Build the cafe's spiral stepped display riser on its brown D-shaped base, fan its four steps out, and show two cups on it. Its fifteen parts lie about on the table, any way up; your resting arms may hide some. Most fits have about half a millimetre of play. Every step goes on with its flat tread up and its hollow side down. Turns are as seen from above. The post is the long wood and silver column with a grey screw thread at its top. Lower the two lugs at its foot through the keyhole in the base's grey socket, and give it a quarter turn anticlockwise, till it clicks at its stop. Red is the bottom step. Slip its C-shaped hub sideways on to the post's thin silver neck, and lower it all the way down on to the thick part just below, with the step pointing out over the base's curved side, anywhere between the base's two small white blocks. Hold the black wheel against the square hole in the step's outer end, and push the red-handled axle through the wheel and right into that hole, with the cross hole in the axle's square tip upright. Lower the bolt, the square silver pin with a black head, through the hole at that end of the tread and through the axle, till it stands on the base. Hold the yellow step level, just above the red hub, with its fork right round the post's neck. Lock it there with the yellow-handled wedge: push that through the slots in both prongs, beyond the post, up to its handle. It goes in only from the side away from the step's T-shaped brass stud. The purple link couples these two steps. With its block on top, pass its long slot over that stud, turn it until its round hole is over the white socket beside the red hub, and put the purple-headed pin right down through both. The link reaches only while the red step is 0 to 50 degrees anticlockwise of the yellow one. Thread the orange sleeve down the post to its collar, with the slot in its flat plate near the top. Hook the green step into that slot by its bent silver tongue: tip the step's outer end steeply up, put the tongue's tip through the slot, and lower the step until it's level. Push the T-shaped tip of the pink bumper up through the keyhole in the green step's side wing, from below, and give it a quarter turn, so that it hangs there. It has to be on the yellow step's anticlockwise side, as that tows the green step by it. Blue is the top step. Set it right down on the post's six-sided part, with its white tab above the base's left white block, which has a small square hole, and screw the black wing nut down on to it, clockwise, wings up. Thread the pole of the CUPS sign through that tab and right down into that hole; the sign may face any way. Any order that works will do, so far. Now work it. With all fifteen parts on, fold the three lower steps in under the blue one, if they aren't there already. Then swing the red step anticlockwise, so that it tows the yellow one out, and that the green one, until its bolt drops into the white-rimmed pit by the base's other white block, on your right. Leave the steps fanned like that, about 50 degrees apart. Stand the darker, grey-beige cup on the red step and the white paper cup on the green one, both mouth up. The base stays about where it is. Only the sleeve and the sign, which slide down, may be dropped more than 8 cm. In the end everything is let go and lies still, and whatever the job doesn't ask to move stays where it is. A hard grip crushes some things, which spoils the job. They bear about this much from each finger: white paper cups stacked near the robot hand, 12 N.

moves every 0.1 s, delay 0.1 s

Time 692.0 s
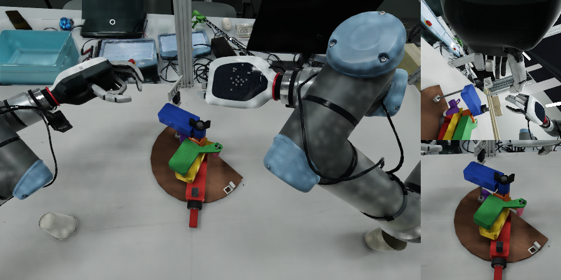C560 R516623354499597525405491529074 L454623358589463474469493405059

R511514506493506504500
R516518508492508505500
R520521510490510506500
R524525510488511507500
R527527512486513509500
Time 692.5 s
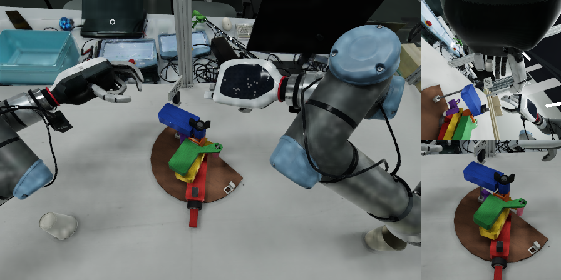C560 R522630357494599514409489539074 L454623358589463474469493405059

R530529512485514510500
R533530513484516511500
R536530512483517513500
R539530512482518514500
R542529511482518516500
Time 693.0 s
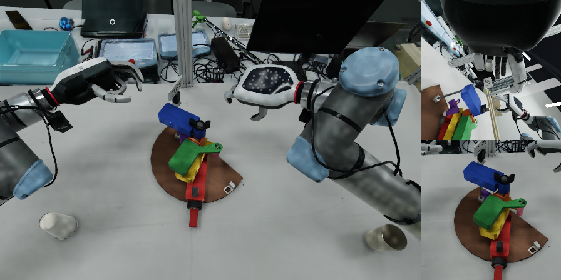C560 R536643362477597493423486562074 L454623358589463474469493405059

R544528511482518516500
R546526511482519518500
R547523510482519518500
R550520509482519519500
R552517508482519520500
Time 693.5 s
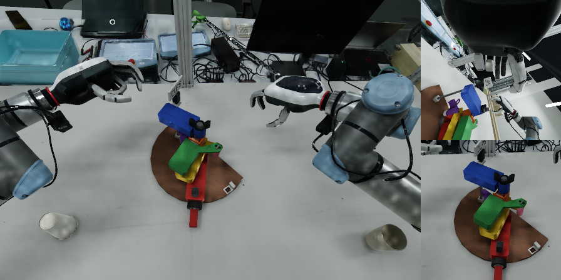C560 R555654366448582478448490585074 L454623358589463474469493405059

R554515507483519521500
R554512506484519521500
R555508505485518521500
R556505504485517521500
R557502502486517522500
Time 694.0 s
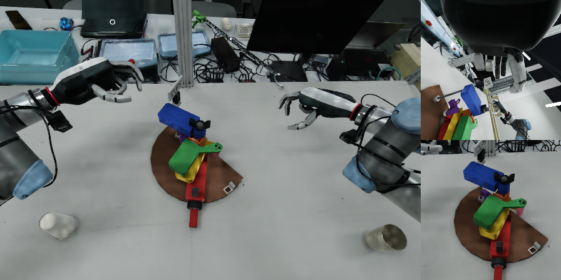C560 R579660368419554479476501597074 L454623358589463474469493405059

R557500500487516521500
R556498499488515521500
R554496499489514519500
R551495498490513518500
R548494497492512517500
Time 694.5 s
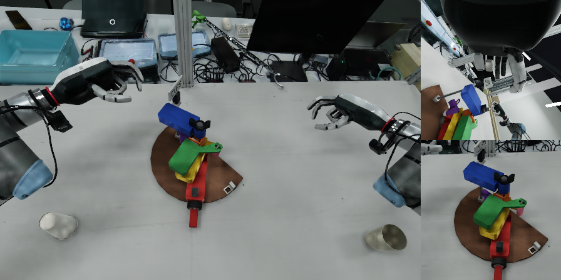C560 R603659368403522493496516599074 L454623358589463474469493405059

R545494496493510516500
R540494495494509514500
R534494496495508511500
R528495496496506509500
R521496498497505507500
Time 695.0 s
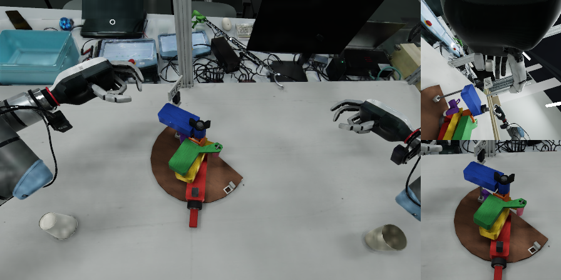C560 R621656366400500506506526596074 L454623358589463474469493405059

R514498499498503504500
R506500500
hold
hold
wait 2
L498506502501501500518
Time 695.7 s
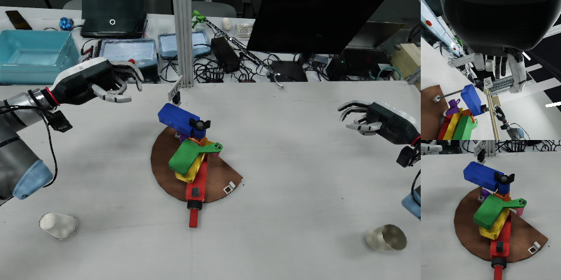C560 R625656366401495510508528596074 L454623358589463474469493405059

L495511504501501499518
L493515505501502498511
L492515505500501498505
L493515505500502498505
L493515505500502499505
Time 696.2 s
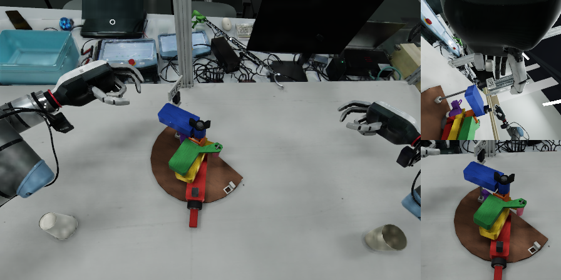C560 R625656366401495510508528596074 L452627360588461472467495406069

L494516505500502498500
L495511504
L496511505500501498500
L498513504
L498518505500502498500
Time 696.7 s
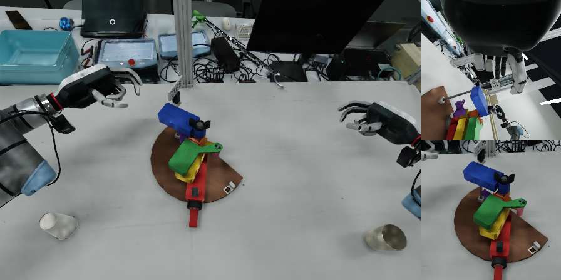C560 R625656366401495510508528596074 L450633363586459470465495406069

L500516504
L499516505500502498500
L499515505
L499516505500502498500
L500512503
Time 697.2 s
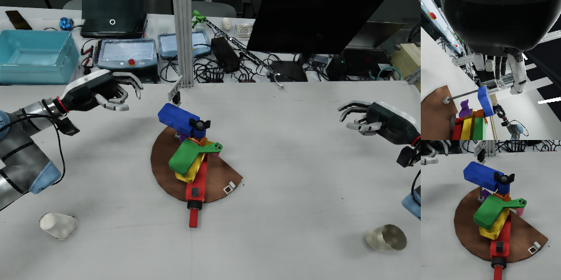C560 R625656366401495510508528596074 L449640365585457468463496407069

L503512503500502498500
L505512503
L506516504500502498500
L506515504
L506516504500502498500
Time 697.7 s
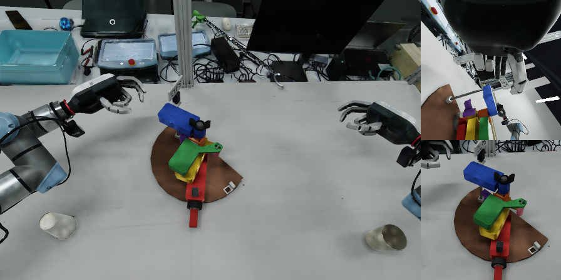C560 R625656366401495510508528596075 L449646367583455466461497408069

L506516504
L506516504500502498500
L505512503
L506511503
L507512503
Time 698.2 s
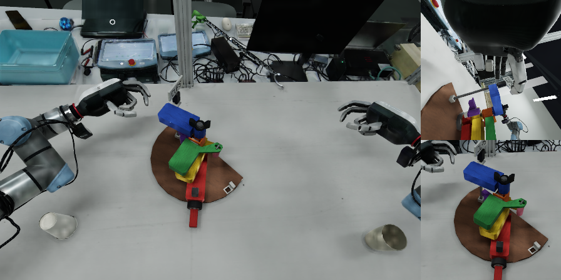C560 R625656366401495510508528596075 L451652369581454464459498409069

L509515503500501499500
L509515503
L509514503500502498500
L509514503
L509514503
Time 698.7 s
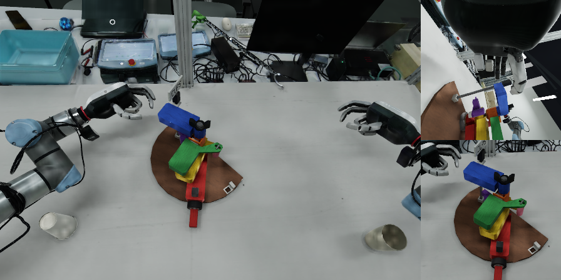C560 R625656366401495510508528596075 L454658371580453463457499410070

L508511502500501499500
L507510502
L506509502501501498500
L507510502
L506509502
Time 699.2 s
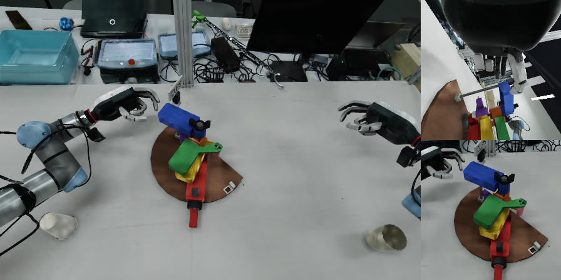C560 R625656366401495510508528596075 L457663372579451462456500410070

L506508501
L505507501500501499500
L505506501
L505506501
L505505500
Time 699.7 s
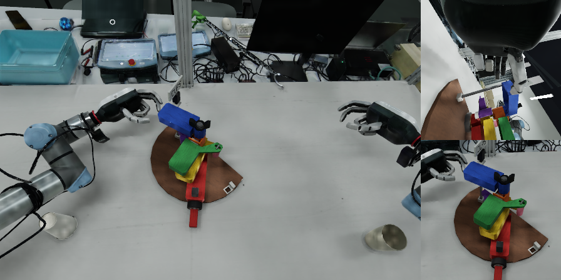C560 R625656366401495510508528596075 L459666373578451461456501410070

L504505500
L504504500
L504504500
L504503500500501499500
L503503500
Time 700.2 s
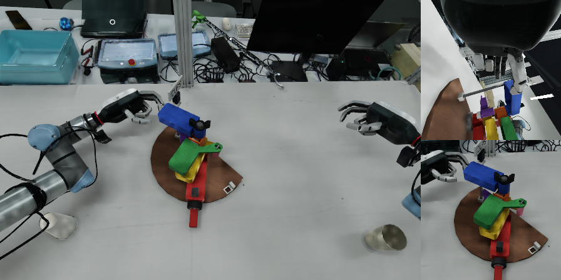C560 R625656366401495510508528596075 L460668373578450461456501410070

L503503500
L503503500
L503503500
L503503500
L503503499
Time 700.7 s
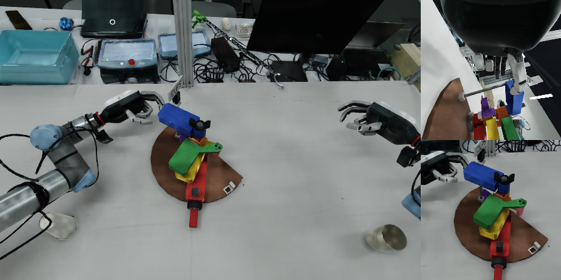C560 R625656366401495510508528596075 L460669374577450461455501411070

L503503500
L503503500
L503503500
L503503499
L503503500
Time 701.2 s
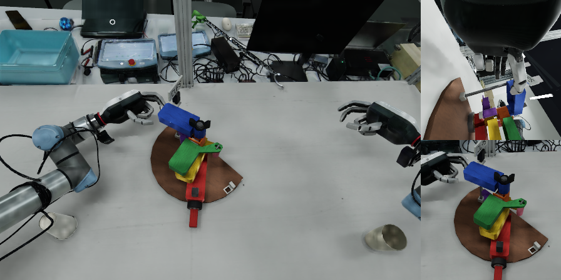C560 R625656366401495510508528596075 L461671374577450461455501411070

L503502500
L502501499
L502500499
hold
hold
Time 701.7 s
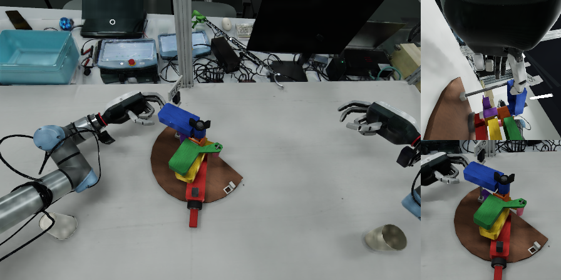C560 R625656366401495510508528596075 L462671374577450460455501411070

hold
L504497497
L509494495500501500500
L512491493
L512492493
L513491492
L512492493
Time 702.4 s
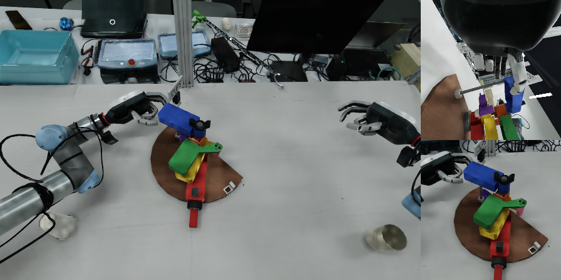C560 R625656366401495510508528596075 L466668372576450460454501411070

L507495495
L502498498
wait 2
L499500499
L498500498501499500500
L498500497501498500500
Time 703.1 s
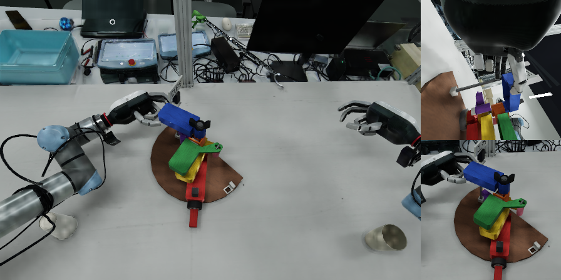C560 R625656366401495510508528596075 L468666370577450460454502411070

L499501497500497500500
L499500497
L499500497500498500500
L499500498500498500500
L499500498
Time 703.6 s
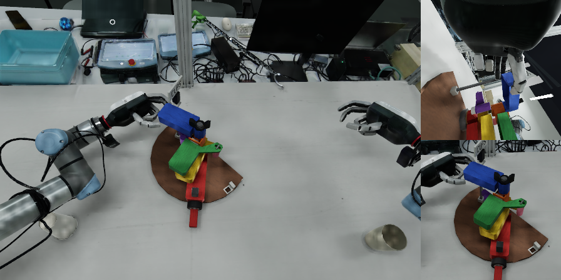C560 R625656366401495510508528596075 L468666369578450462457502410070

L499500498500498500500
L499500497
L499501497500497500500
L499501497
L499501497500497500500
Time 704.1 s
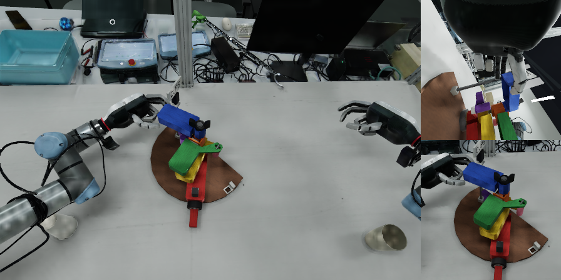C560 R625656366401495510508528596075 L467666368579450465460502408070

L499500497
L499500497500498500500
L499500497
L499500497500498500500
L499500497500498500500
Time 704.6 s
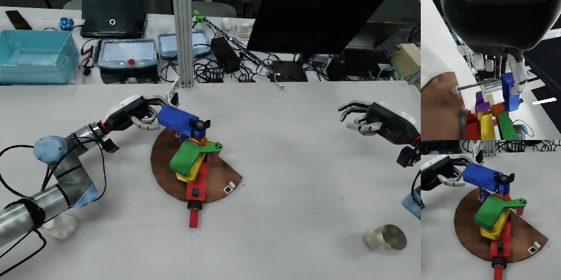C560 R625656366401495510508528596075 L467666367580450467463502407071

L499500497500497500500
L500500497
L499500497500498500500
L499500497500498500500
L500500500500500500500
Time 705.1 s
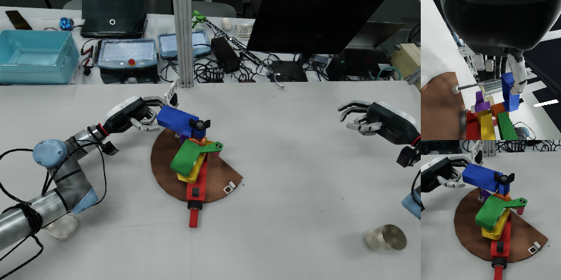C560 R625656366401495510508528596075 L466666366581450470466502406071

L500500500
hold
L498498501
L499498501
L499498501
hold
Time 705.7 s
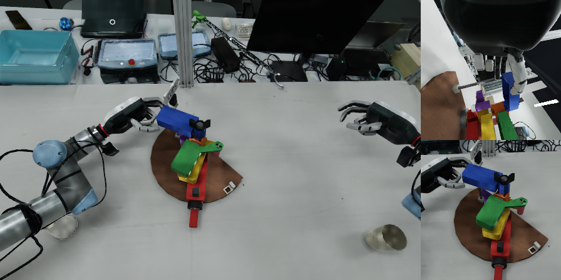C560 R625656366401495510508528596075 L467666365581450470466502406071

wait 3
L495500503
L490498506
L486497509
L485497509
L486498508
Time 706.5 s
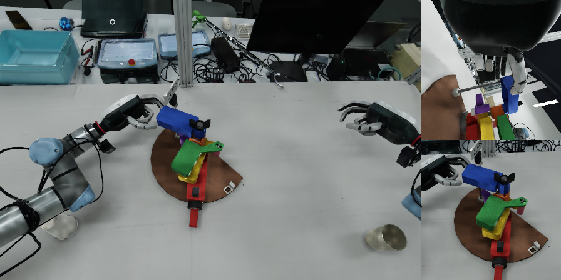C560 R625656366401495510508528596075 L463665368581450469466502406071

L484486498504498504506
L481473487507497509506
L485461475511496514511
L491460470512497515511
L496458466513497516514
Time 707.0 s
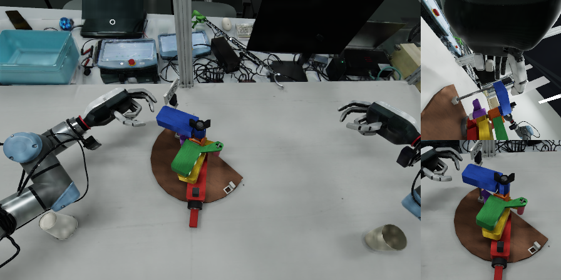C560 R625656366401495510508528596075 L456655363587462468469507405076

L495458466513497516511
L496457466513497516514
L496458466513497516511
L496458466513496516513
L496458466513496516510
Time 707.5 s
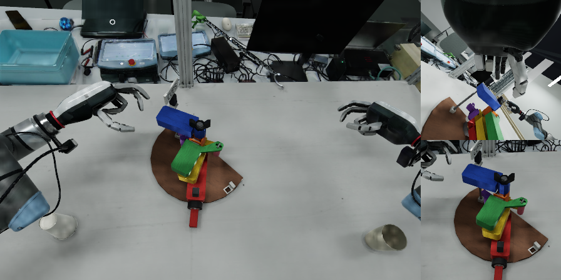C560 R625656366401495510508528596075 L455636348594492468470519407092

L497458466513496516508
L498459465513497516505
L497458465513497515505
L497458465513497515505
L499474477508498510505
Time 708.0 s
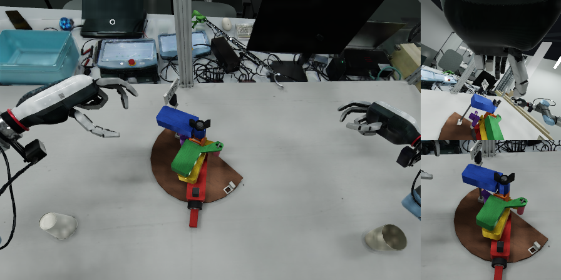C560 R625656366401495510508528596075 L452617333594521475469530410096

L501489490503499505505
L502502500499500500505
L502501499499500500505
L501501500500500500505
L503503500
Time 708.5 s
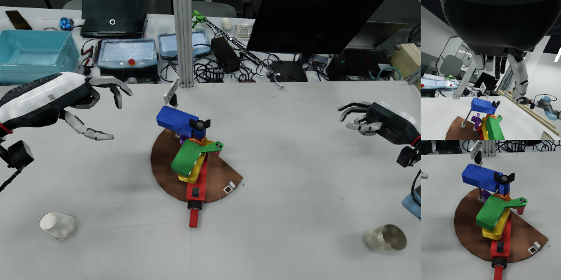C560 R625656366401495510508528596076 L452612329593528477469532411096

L508509499502501502500
L515519499504500505500
L523528498507500508500
L530537496508499510500
L534545493509500512500
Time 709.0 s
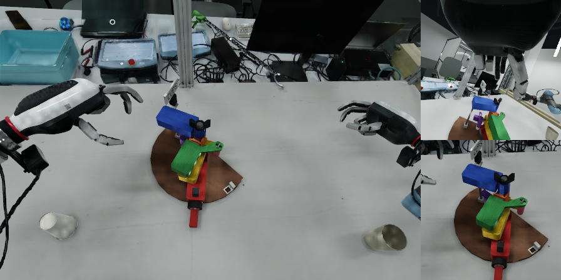C560 R625656366401495510508528596076 L458619329591536479466536413096

L539550489510499514500
L540554484512500516500
L542555478512499517500
L541556473512500518500
L541554468512500519500
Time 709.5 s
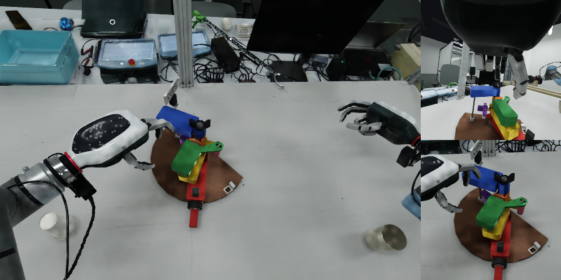C560 R625656366401495510508528596076 L475641322580559488458541419096

L537552464512501520500
L533548461511501519500
L529542459510501518500
L525537459509501517500
L521530461508501515500
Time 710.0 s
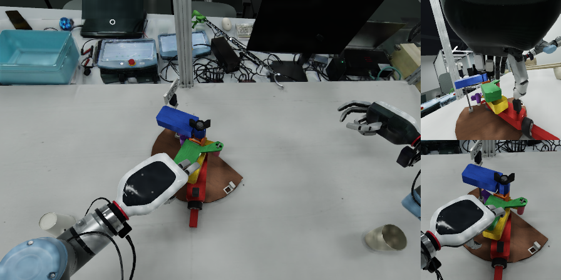C560 R625656366401495510508528596076 L490663306560580500445541427096

L516524467506501513500
L511517474505501510500
L507510484503501506500
L503505492501501503500
L502501498
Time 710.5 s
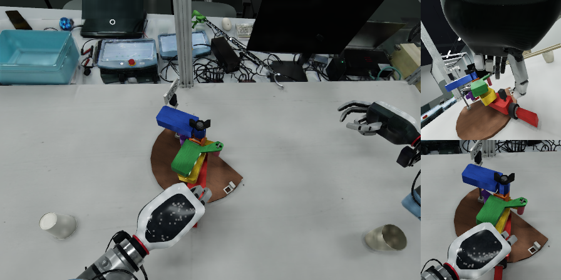C560 R625656366401495510508528596076 L496671294546589507438537431096

hold
hold
hold
L505504500502500503500
L510507499504501506500
L514509499505501508500
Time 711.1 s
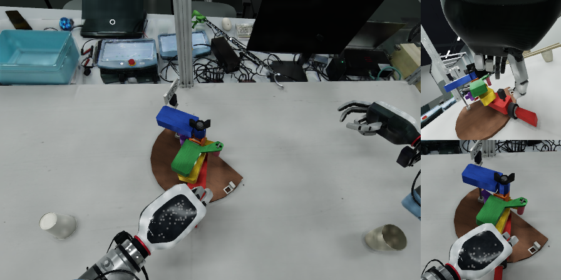C560 R625656366401495510508528596076 L497672294544590507436536432096

L514509498505502508500
L510507499504501506500
L510507499504502506500
L511507499504501506500
L514509499505502508500
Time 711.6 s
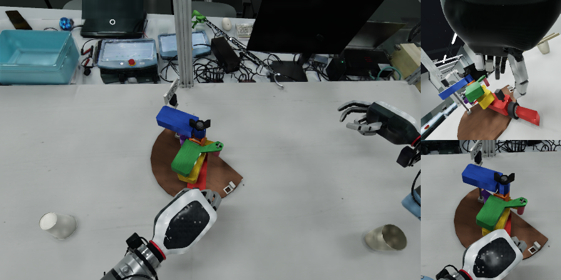C560 R625656366401495510508528596076 L502676294534593513431534436096

L514510498505502508500
L510507499503502506500
L511507498503501506500
L512507499504501506500
L514509499505501508500
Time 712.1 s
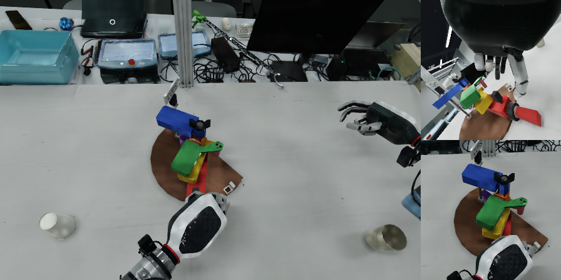C560 R625656366401495510508528596076 L507679293524595518426530440096

L514509499505502508500
L510506498503501506500
L510507499504502506500
L511507499504501506500
L515510499505502508500
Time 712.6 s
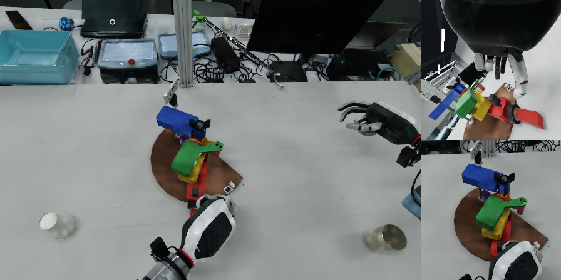C560 R625656366401495510508528596076 L512683293514596524422526443096

L515509498505502508500
L511507499504502506500
L507508499502501504500
L505510499501500502500
L505512498
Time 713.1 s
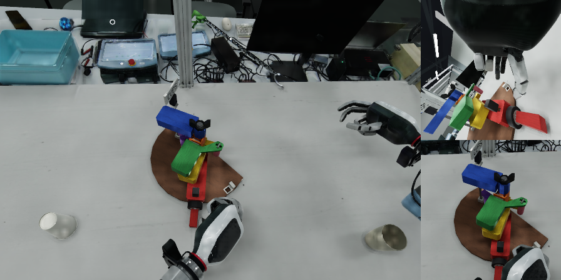C560 R625656366401495510508528596076 L516687293506595530418522446096

L504511498502500502500
L504509499
L504509499501501502500
L504508499
L502506499
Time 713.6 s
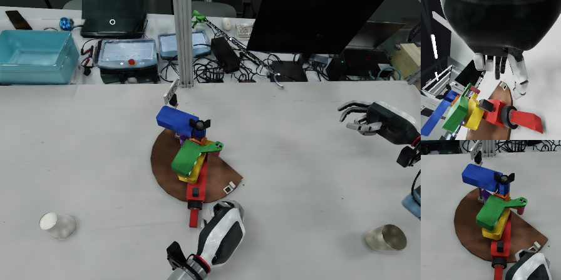C560 R625656366401495510508528596076 L518692293503595531418520447097

L501504501
L501504501
L500506501
L500505500
L500504501
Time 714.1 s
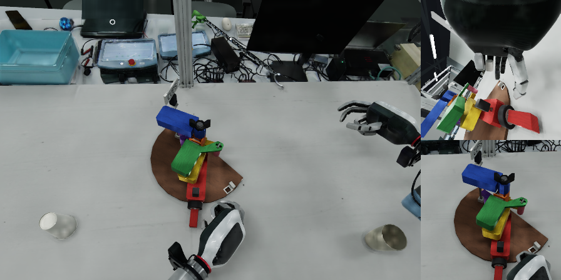C560 R625656366401495510508528596076 L519694293503595531417520447097

L499505500
L499505500
L499504500
L500504501
L499503501
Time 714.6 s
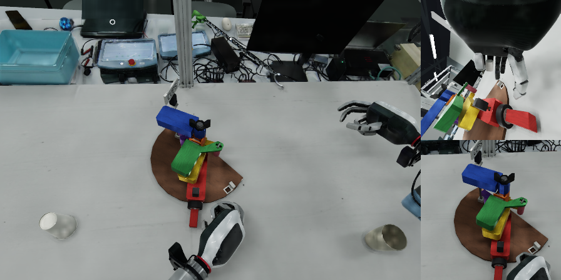C560 R625656366401495510508528596076 L519696293503595531417520447097

L499503501
L500502500
L500503500
L500504500
L499503500
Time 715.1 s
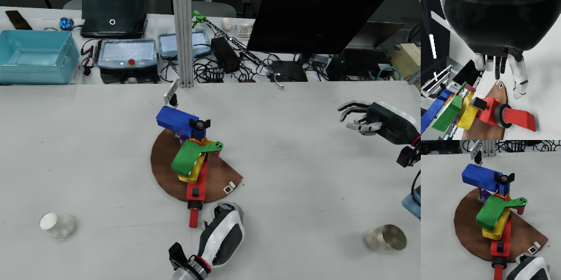C560 R625656366401495510508528596076 L519697293503595531417520447097

L499503500
L499503500
L500503500
L500503500
L499501500
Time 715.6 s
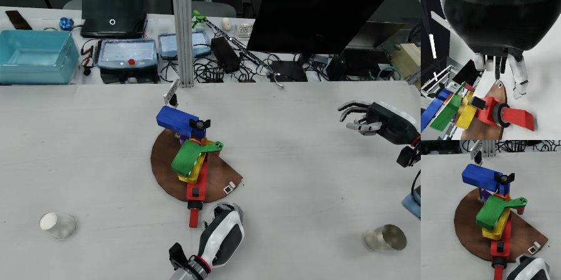C560 R625656366401495510508528596076 L519698293503595531417520447097

L499500501
L499500501
hold
L494500500501500501500
L488500500
L484500500501501501500
L485500499500503500500
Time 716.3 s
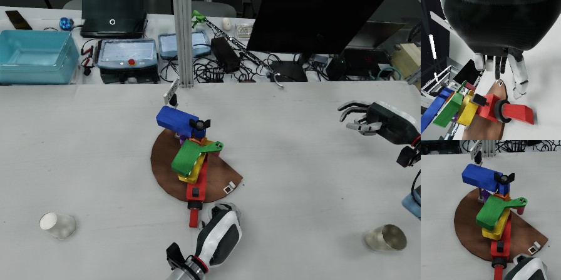C560 R625656366401495510508528596076 L516699293502595532417520447097

L484500499500505500500
L483499500500505499500
L483500499500505500500
L484500499500505500500
L487500499500504500500
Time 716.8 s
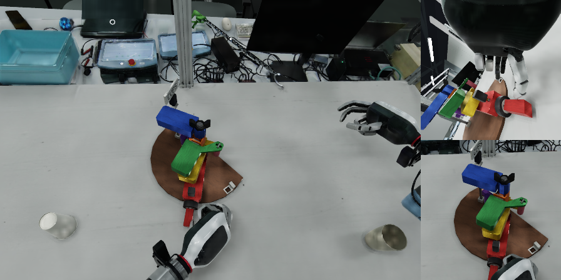C560 R625656366401495510508528596076 L509699292505595532414520453097

L486500500500504500500
L486500501500505500500
L483500501500506500500
L483499502500505500500
L483499501500505500500
